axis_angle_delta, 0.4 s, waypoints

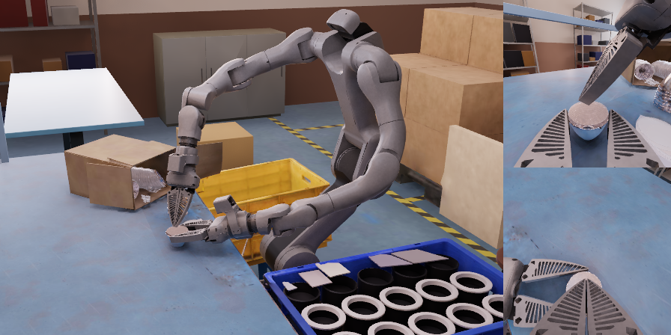R 628 128 77, 29 40 -87, 82 -58 1, 0. L 619 133 42, 79 -56 -26, -58 -82 1, 71. Camera 968 1747 857, -32 -88 -34, -94 34 0

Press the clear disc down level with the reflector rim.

right position: -0.2 0.2 -1.0; rotation: 0.99 0.16 -0.03 0.4
left position: 0.0 0.1 0.0; rotation: 0.65 0.71 0.28 0.1; gripper: 6.6
